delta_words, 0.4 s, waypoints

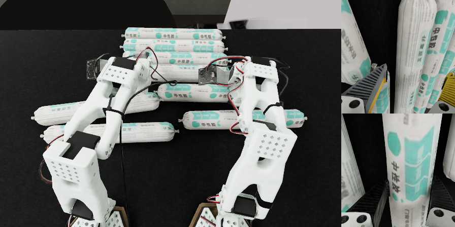R 165 428 257, 2 99 14, 2 -14 99, 37. L -47 381 281, 11 88 47, 2 -47 88, 55. Camera 455, 2 90 43, 100 -2 0

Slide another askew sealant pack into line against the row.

R left 47 down 5 near 3 tipnear 2 cw 2 close 12 L left 56 up 10 near 28 tipnear 6 ccw 2 tipleft 3 close 5
